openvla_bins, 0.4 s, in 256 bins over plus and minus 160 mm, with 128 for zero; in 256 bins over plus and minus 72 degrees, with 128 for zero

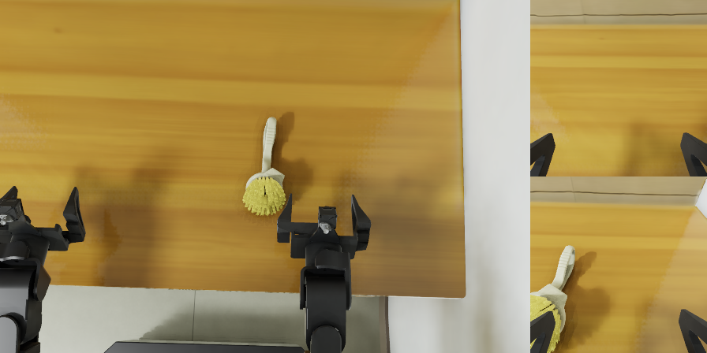R 95 42 942, 3 -80 59, 100 2 -4, 99. L -370 30 948, 1 -81 59, 100 1 0, 99. Camera 1019, 0 -25 -97

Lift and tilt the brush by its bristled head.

100 132 125 116 125 127 253 128 128 128 128 128 128 253
